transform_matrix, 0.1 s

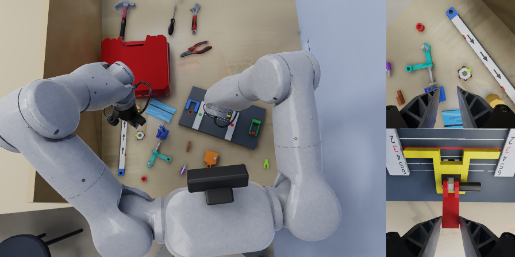R 452 -127 86, 45 -20 -87, 42 91 0, 19. L 333 234 177, -23 -1 -97, 65 75 -16, 21. Camera 22 50 1057, 30 -3 -95, -10 -99 0
right matrix: -0.788 0.420 0.450 0.452 0.367 0.908 -0.204 -0.127 -0.494 0.004 -0.869 0.086; gripper: 0.019
left matrix: -0.728 0.647 -0.227 0.333 0.666 0.746 -0.015 0.234 0.159 -0.162 -0.974 0.177; gripper: 0.021

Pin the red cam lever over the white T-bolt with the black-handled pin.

right matrix: -0.813 0.420 0.404 0.456 0.377 0.908 -0.184 -0.130 -0.444 0.002 -0.896 0.083; gripper: 0.000
left matrix: -0.760 0.594 -0.263 0.330 0.606 0.794 0.045 0.269 0.235 -0.125 -0.964 0.179
